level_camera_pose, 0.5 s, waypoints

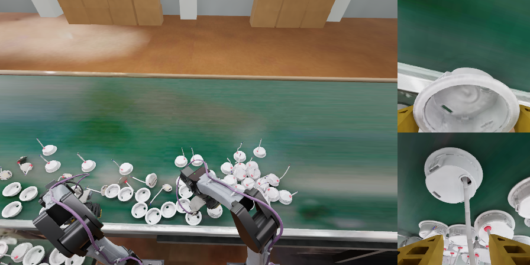R 72 813 337, 37 92 16, -55 8 83, 35. L -486 842 263, 0 100 -2, 97 1 25, 72. Camera 902, 0 74 68, 100 -1 0
R518703334537592516445508583035 L379711316500600498597501525072

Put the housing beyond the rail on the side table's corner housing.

R523692334522597514466494594036 L376707295500600499598500522060
